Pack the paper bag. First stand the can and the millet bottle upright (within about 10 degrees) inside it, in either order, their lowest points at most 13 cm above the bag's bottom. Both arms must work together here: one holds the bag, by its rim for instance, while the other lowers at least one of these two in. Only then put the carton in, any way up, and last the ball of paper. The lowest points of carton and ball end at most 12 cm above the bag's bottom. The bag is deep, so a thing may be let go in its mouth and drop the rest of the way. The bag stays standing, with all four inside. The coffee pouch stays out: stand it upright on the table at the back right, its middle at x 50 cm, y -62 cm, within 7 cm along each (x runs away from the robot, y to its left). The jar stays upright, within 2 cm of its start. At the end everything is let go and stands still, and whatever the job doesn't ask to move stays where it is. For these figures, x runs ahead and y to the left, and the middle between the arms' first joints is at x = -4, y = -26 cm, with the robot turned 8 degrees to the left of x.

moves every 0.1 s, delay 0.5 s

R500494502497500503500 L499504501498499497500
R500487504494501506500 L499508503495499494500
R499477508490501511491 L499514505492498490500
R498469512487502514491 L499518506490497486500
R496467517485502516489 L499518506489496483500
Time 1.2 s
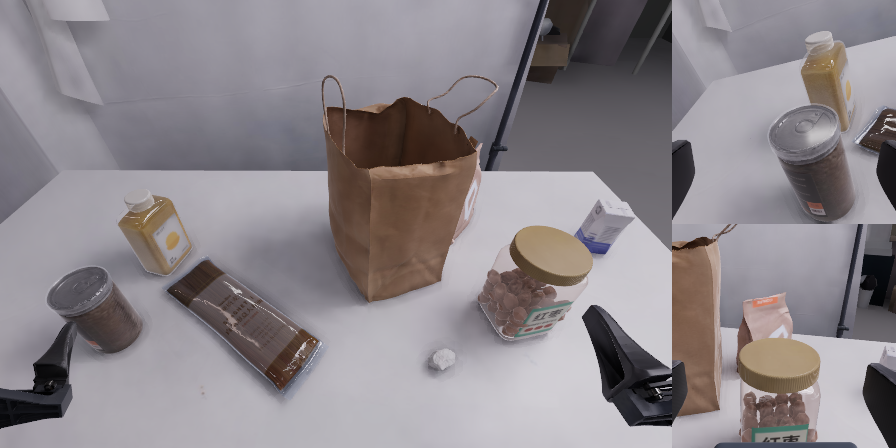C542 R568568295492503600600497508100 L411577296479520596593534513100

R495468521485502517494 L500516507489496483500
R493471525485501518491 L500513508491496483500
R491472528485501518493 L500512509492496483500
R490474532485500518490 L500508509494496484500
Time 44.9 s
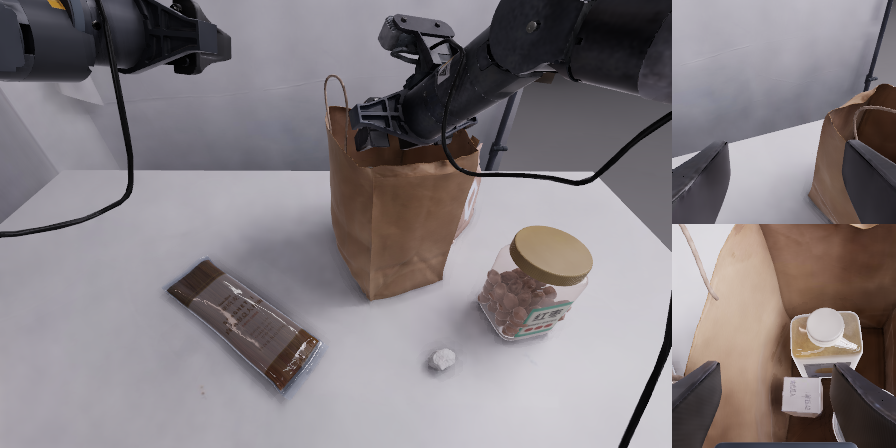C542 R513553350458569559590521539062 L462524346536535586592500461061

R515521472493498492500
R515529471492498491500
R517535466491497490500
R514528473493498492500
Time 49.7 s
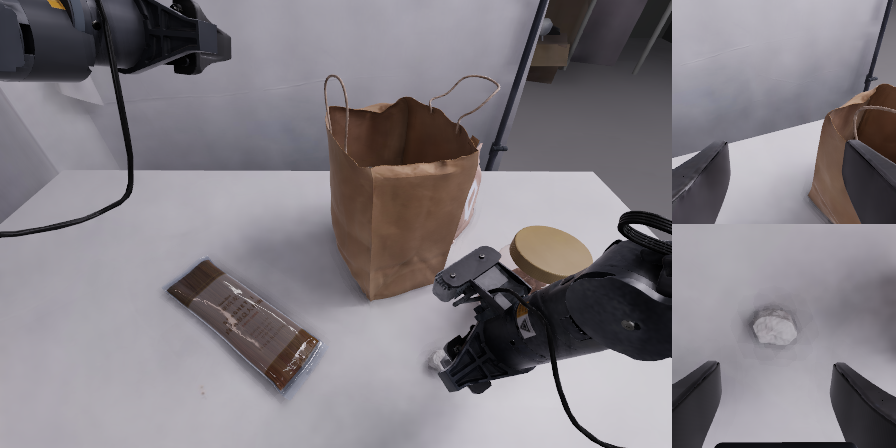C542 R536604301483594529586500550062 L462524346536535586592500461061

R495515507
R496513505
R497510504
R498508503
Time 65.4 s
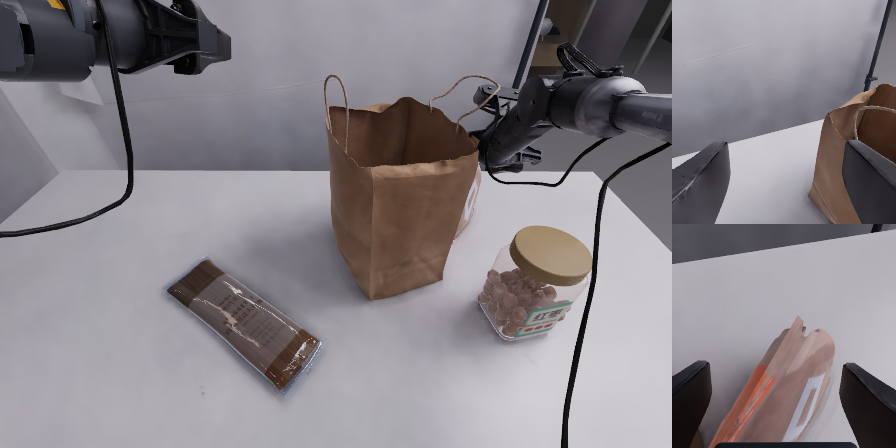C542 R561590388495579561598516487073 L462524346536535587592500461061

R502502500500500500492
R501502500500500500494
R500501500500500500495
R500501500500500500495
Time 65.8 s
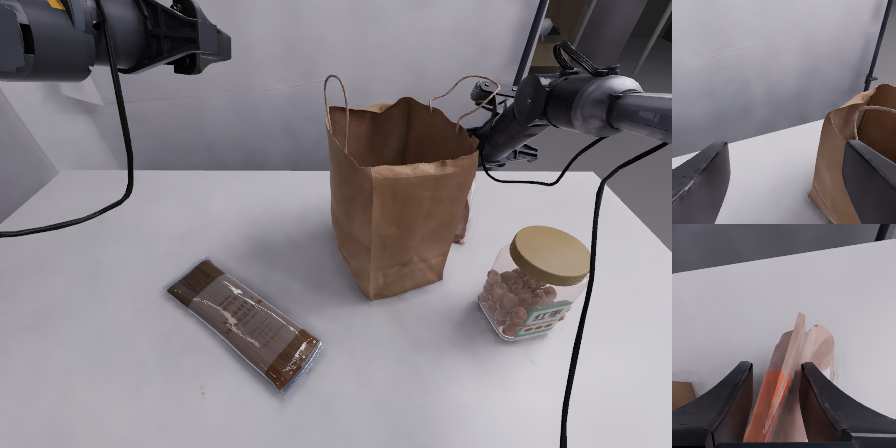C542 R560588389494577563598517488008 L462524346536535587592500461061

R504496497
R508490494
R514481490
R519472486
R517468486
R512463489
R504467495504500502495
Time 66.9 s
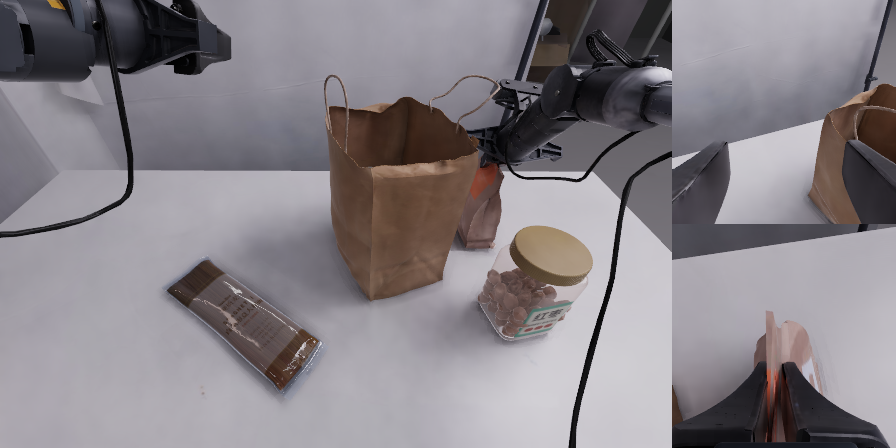C542 R568585385496580560598515487006 L462524346536535587592500461061

R496481501504500501495
R496481502504500501495
R496484503504500501495
R497490503
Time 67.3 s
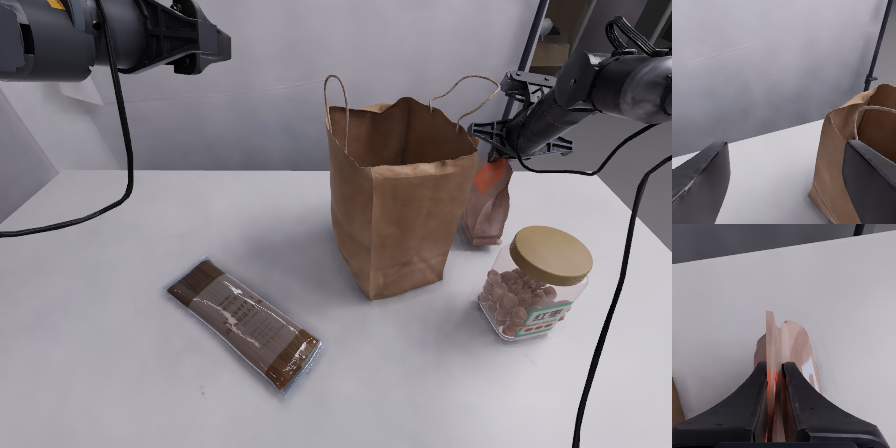C542 R569584384495579560598516487006 L462524346536535587592500461061

R498497501
hold
hold
hold
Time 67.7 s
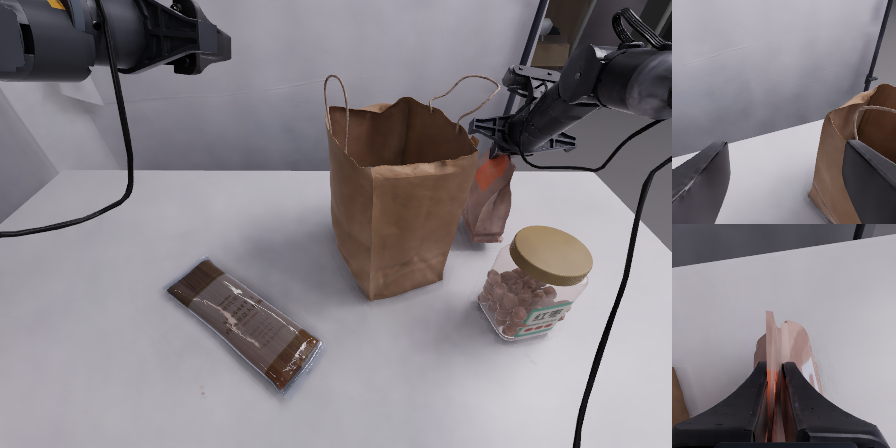C542 R569580384495578562598516488006 L462524346536535587592500461061

R512502498500503500495
R525502495500505500495
R537502492500508499495
R547503491500510499495
R547503491500510499495
R548503491500510498495
R548504490499510498495
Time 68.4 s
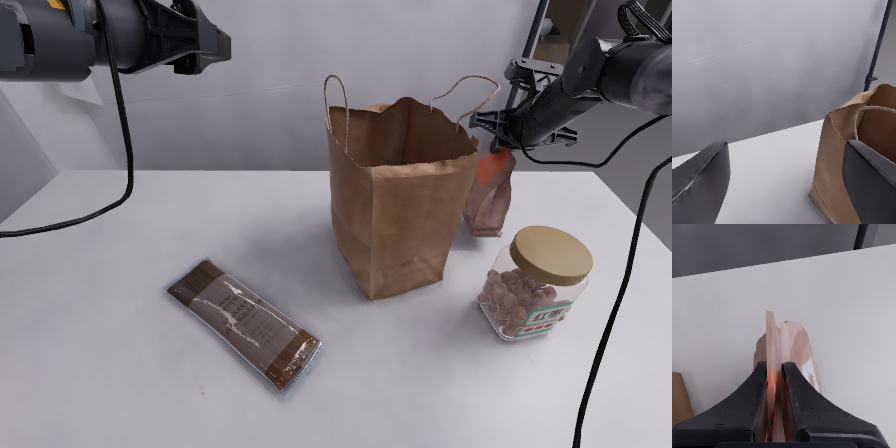C542 R570579384495578563598517486006 L462524346536535587592500461061

R546504490499510498495
R547504489500510498495
R548504489500510498495
R546504490500510498495
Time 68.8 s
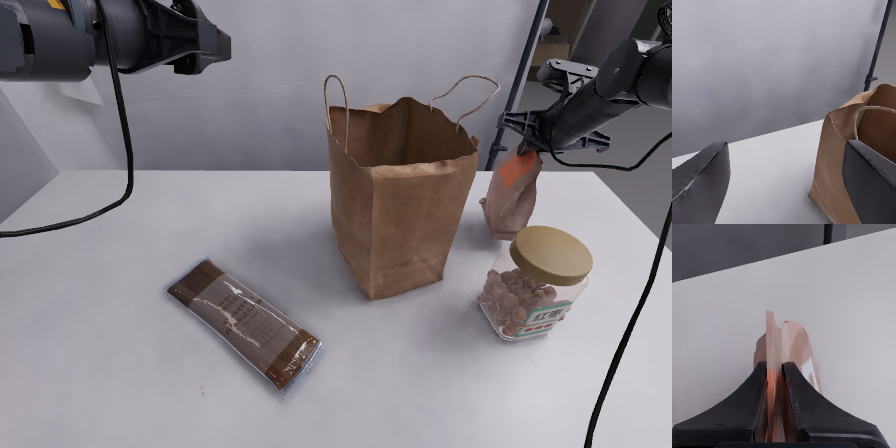C542 R583579381501578563595518476006 L462524346536535587592500461061

R532503493499507498495
R525509494499505498495
R521514495499504498495
R520517495499504498495
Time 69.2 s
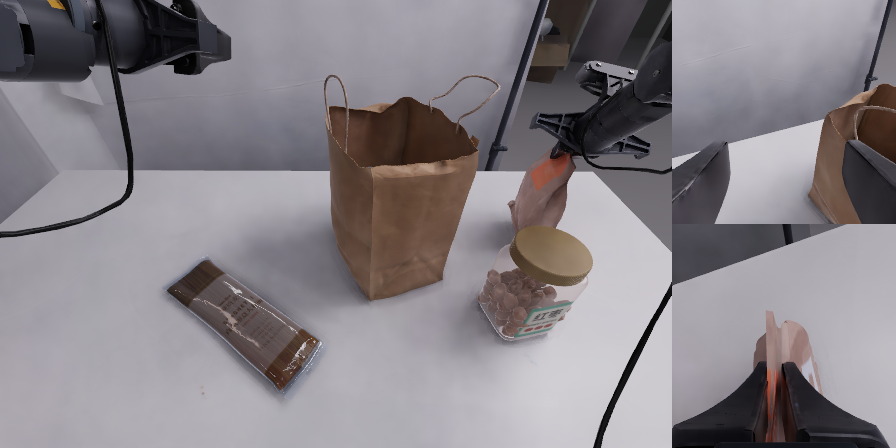C542 R597579378509578562592518465006 L462524346536535587592500461061

R520518495499504498495
R518517496499503498495
R513517497
R509517497
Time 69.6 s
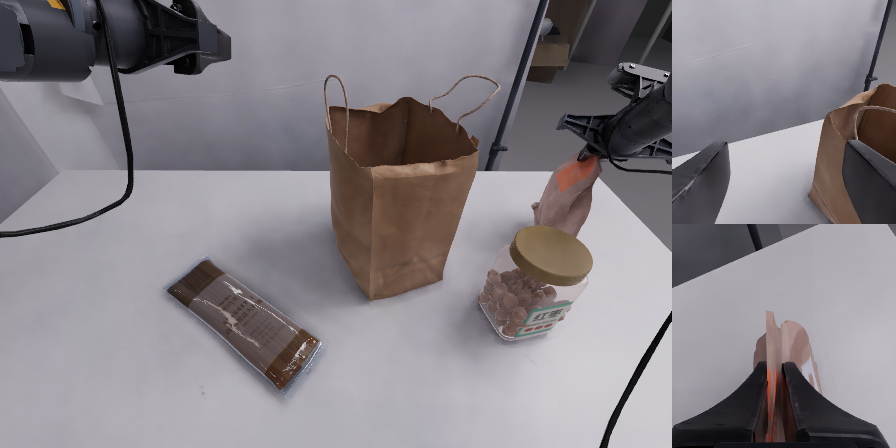C542 R605580376513577562590517459006 L462524346536535587592500461061

R506517498
R506518498
R506518498
R506515498
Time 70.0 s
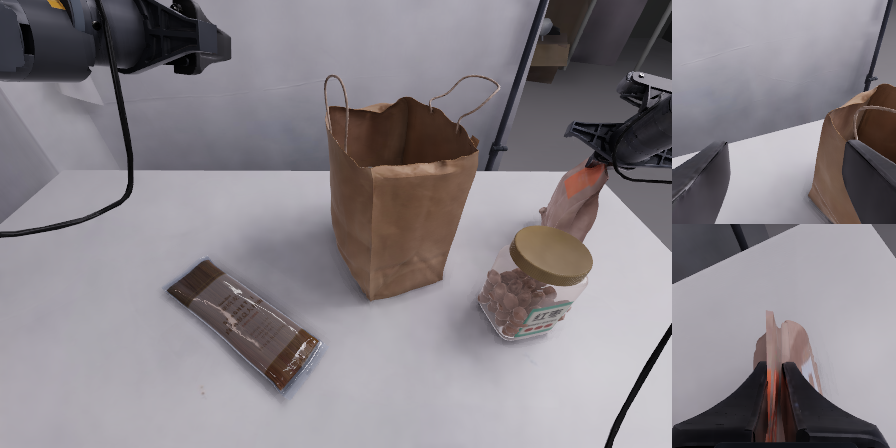C542 R610583375516577562588517456006 L462524346536535587592500461061

R506512498
R505510498
R505509498
R505509498
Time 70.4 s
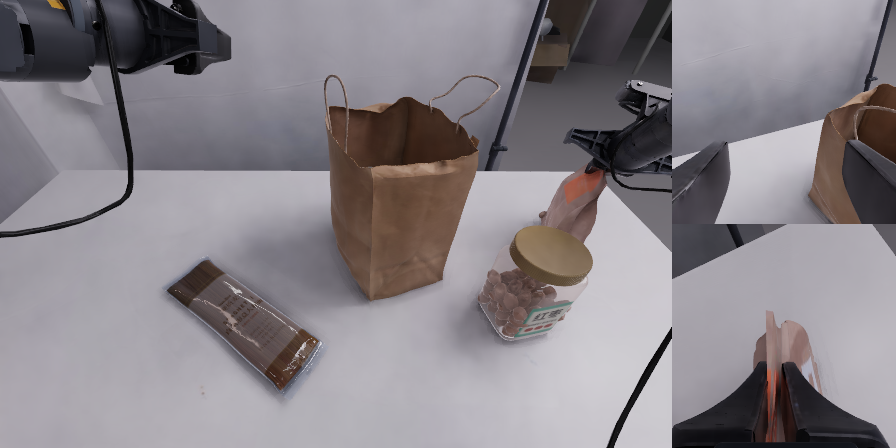C542 R610586375516577562588517456006 L462524346536535587592500461061

R505509498
R504508498
R503505498
R502502499
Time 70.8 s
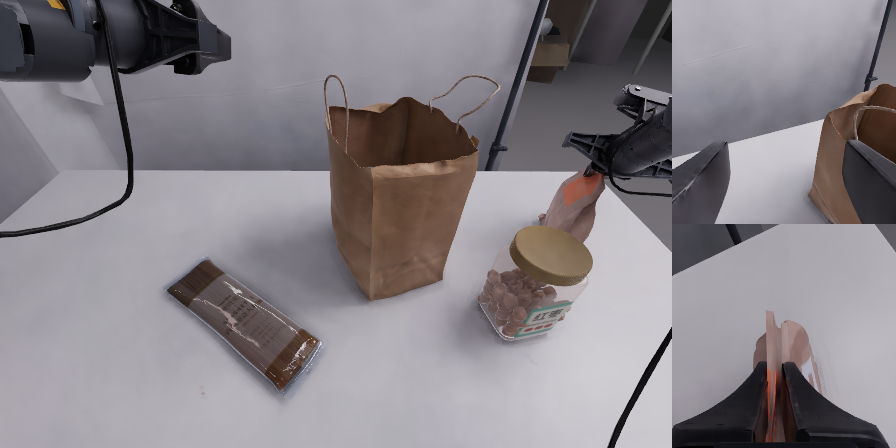C542 R610586375517577562588517455006 L462524346536535587592500461061

hold
hold
hold
hold
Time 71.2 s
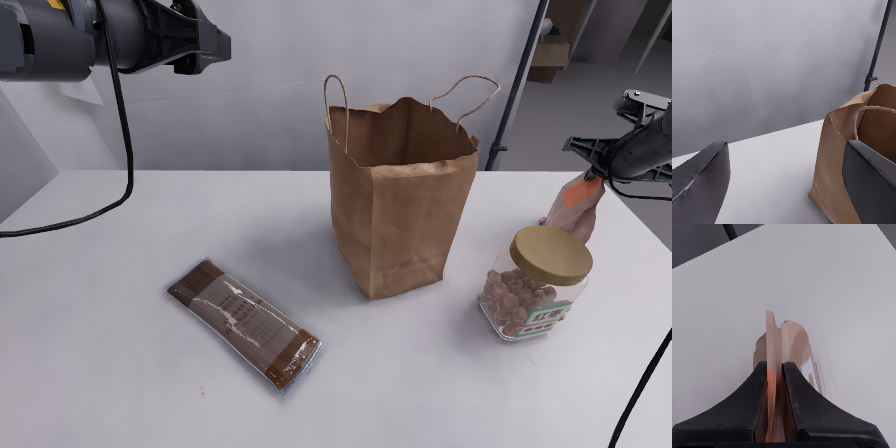C542 R611588374517577561588516455006 L462524346536535587592500461061

R500501500
R499503500
R500502500
R500502500
R499502500499500500540
R499502500499500500540
R499503499499500501540
R499503499499500501524
R499503499499501501511
R499502499
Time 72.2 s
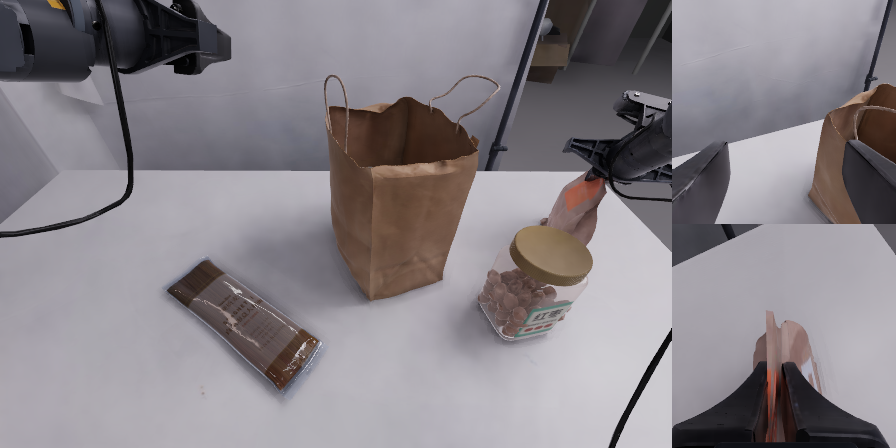C542 R611588374518577561588515455015 L462524346536535587592500461061

R499502499
R499503499
R499502499
R498491496
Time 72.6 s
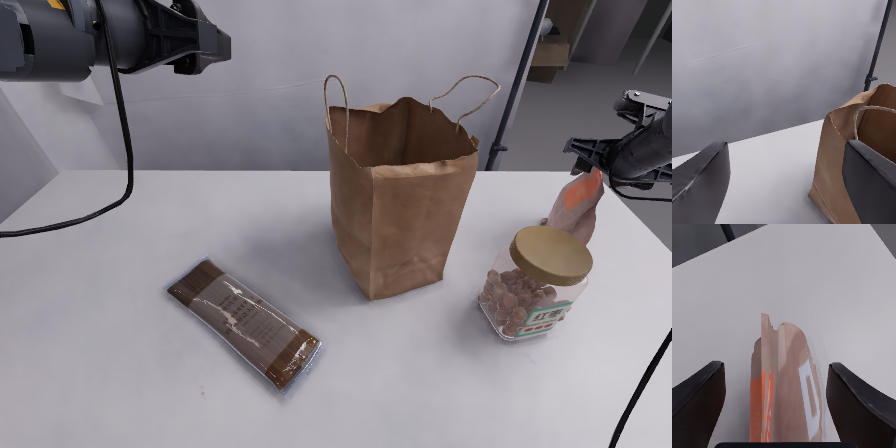C542 R612588374518577561588515456060 L462524346536535587592500461061

R497480493
R495463486500499499500
R494449481502498498500
R491447471503496494500
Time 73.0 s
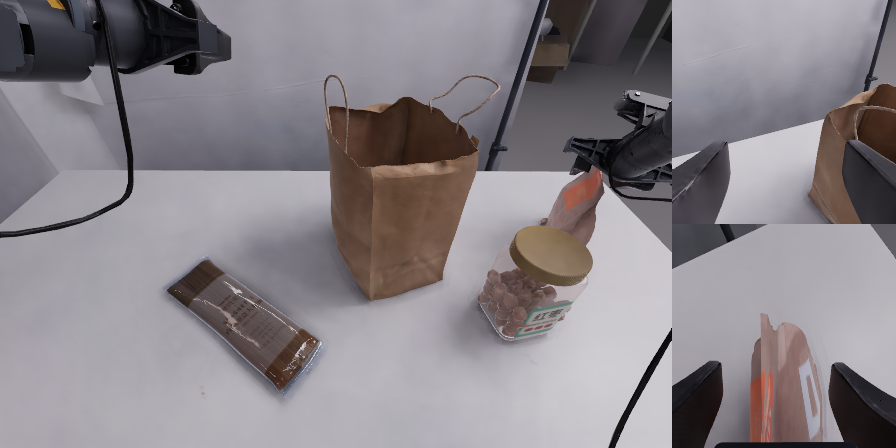C542 R612588374518577561588515455060 L462524346536535587592500461061

R489452464503493492500
R488467461503492490500
R489481464502492491500
R491490470501494492500
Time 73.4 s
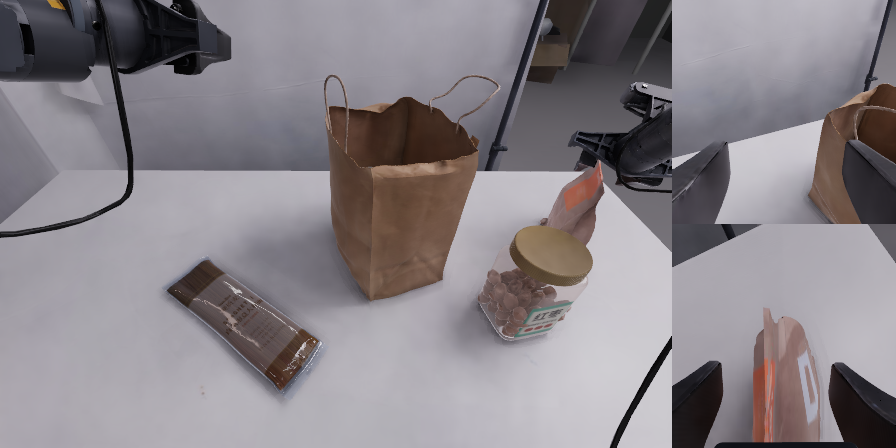C542 R610581371518578560588515455060 L462524346536535587592500461061

R493491478502495493500
R495492485502496495500
R495493488502496495500
R495494490502496496500
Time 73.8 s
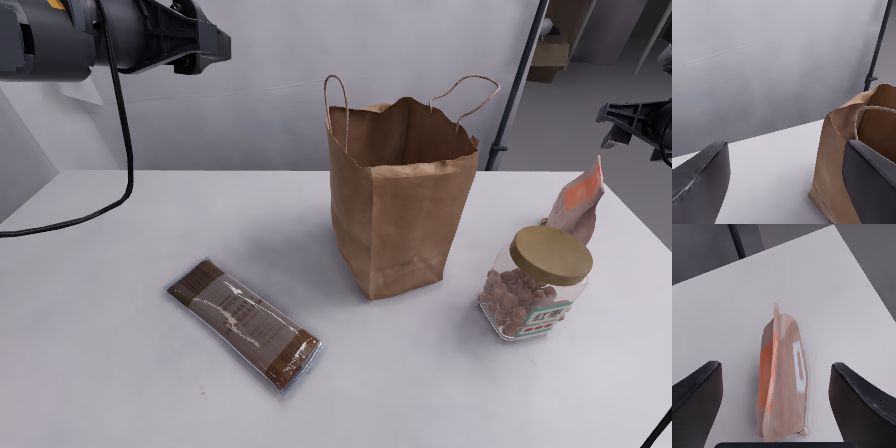C542 R607567360520573565592510461060 L462524346536535587592500461061

R496495491502497496500
R496495492502497496500
R496495492502497497500
R496495492502497497500
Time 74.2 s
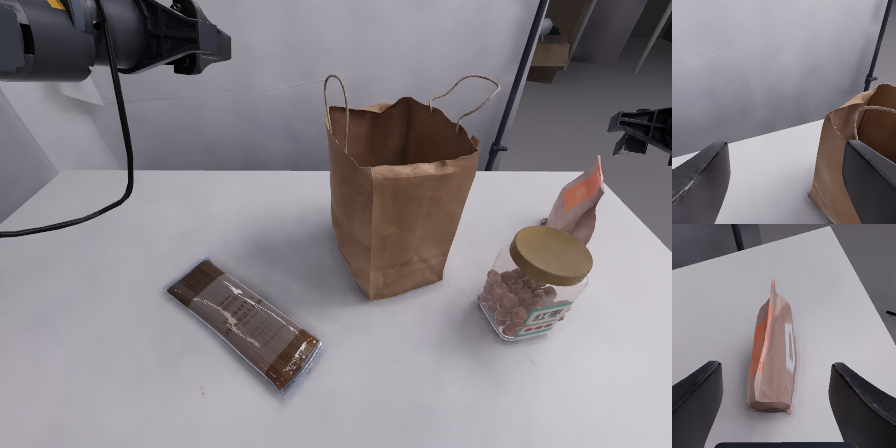C542 R606564353521572567594505465060 L462524346536535587592500461061

R496495492502497497500
R497496495
R498498497
R498499499
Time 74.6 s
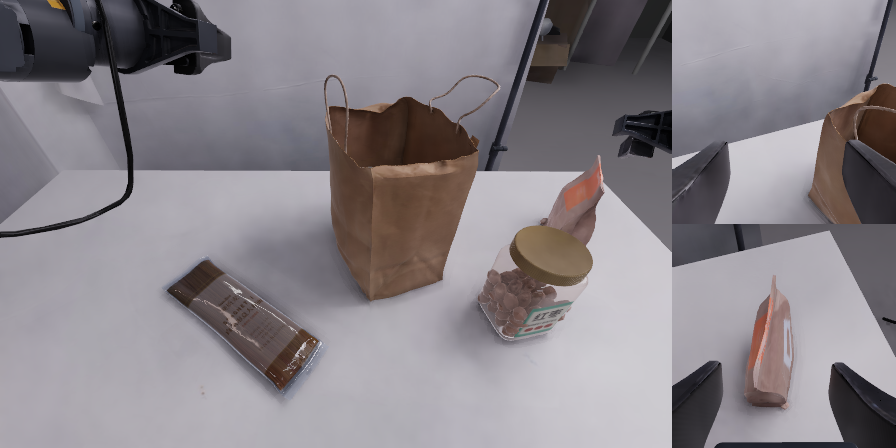C542 R605563351522570568594503467060 L462524346536535587592500461061

R498499499
R498499500
R498499500
hold
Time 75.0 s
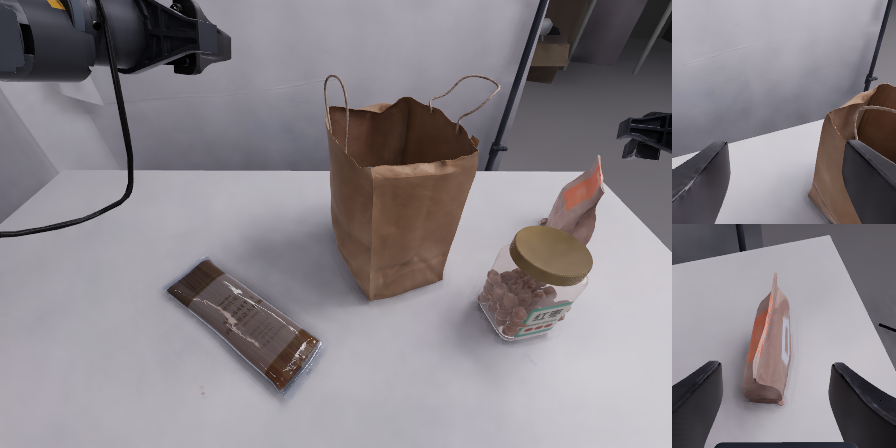C542 R604562349522569569595500469060 L462524346536535587592500461061

hold
hold
hold
hold
hold
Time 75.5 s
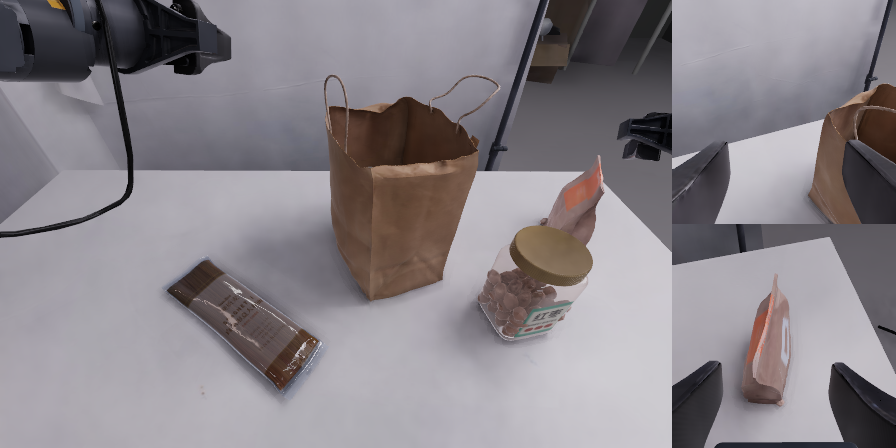C542 R604562349522568569595500470060 L462524346536535587592500461061

hold
hold
hold
hold
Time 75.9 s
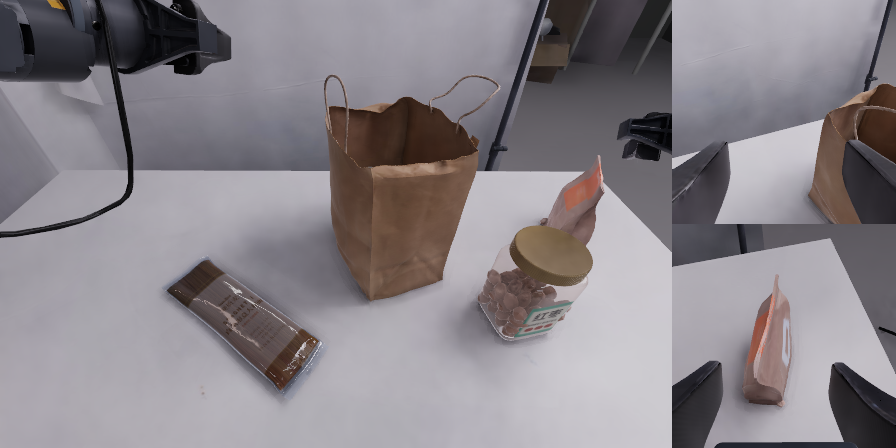C542 R604561349522568570595500470060 L462524346536535587592500461061

hold
hold
hold
hold
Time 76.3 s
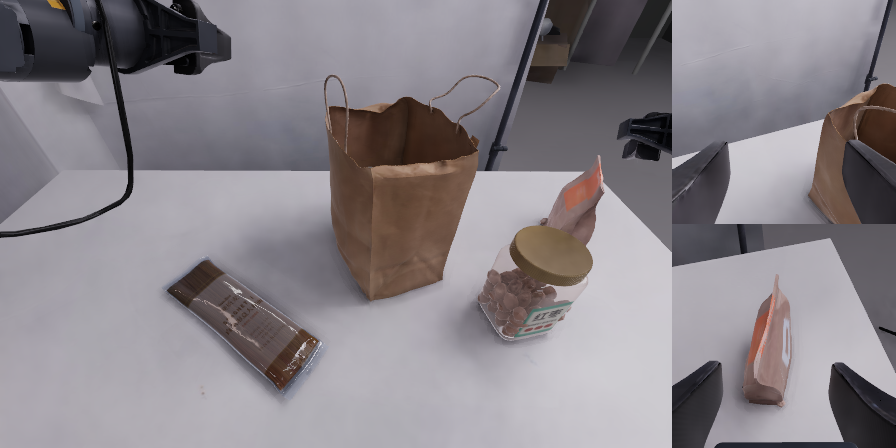C542 R604561349522568570595500470060 L462524346536535587592500461061

hold
hold
hold
hold
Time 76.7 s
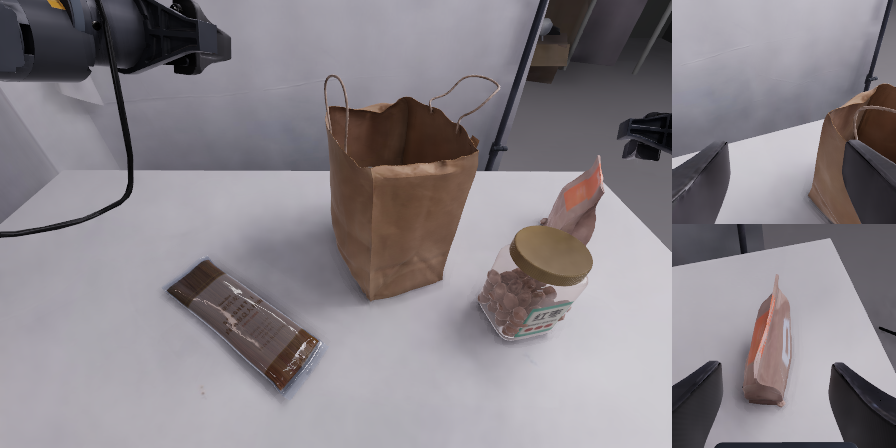C542 R604561349522568570595500470060 L462524346536535587592500461061

done
